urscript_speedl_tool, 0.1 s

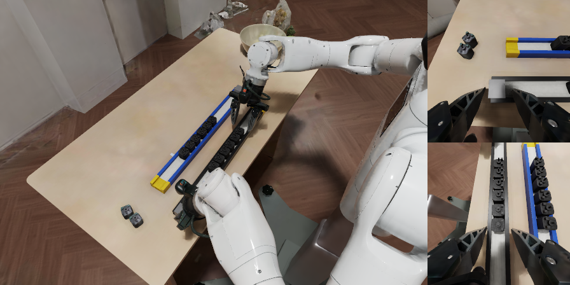R 101 746 668, -23 90 -37, -85 0 53, 52. L -82 754 344, -42 87 26, 53 0 85, 52. Camera 799, 0 78 62, 100 0 0

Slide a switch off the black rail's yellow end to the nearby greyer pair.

speedl(in_tool([0.016, -0.007, 0.033, 0.00, 0.00, 0.00]), a=5) # right
rq_move(101) # right
speedl(in_tool([0.002, 0.004, 0.026, 0.00, 0.00, 0.00]), a=5) # left
rq_move(101) # left
